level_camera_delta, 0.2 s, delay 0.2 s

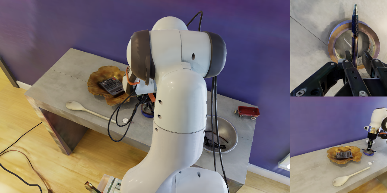R 18 937 711, -1 100 1, -95 0 -30, 26. Camera 988, 0 78 63, 100 1 0

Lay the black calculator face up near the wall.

R449459520506547523499
